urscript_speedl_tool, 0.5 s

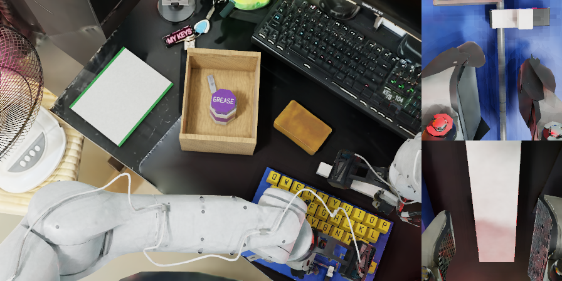R 344 1047 170, 0 100 0, 42 0 91, 45. L 203 1039 38, 43 88 -19, -41 0 -91, 19. Camera 1079, 0 97 26, 100 0 0

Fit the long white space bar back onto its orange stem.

speedl(in_tool([-0.001, 0.001, 0.011, 0.00, -0.01, 0.00]), a=5) # right
rq_move(230) # right
speedl(in_tool([-0.006, 0.001, 0.011, -0.01, 0.00, 0.00]), a=5) # left
rq_move(255) # left
